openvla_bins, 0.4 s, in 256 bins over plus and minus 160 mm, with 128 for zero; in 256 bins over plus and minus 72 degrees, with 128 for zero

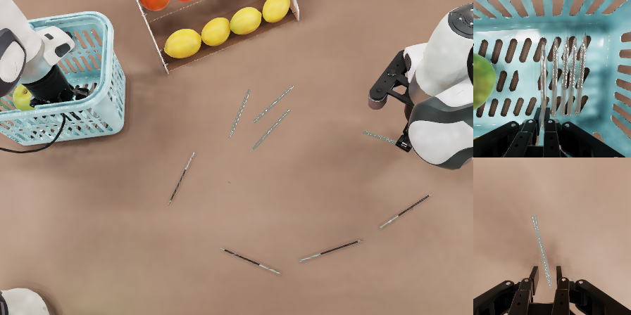R 349 -35 871, 12 40 91, 61 -75 24, 28. L -365 -90 981, 14 48 87, 99 -9 -11, 10. Camera 851, -12 -40 -91

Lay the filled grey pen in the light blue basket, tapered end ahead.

128 128 128 128 128 128 85 127 128 127 128 128 128 1
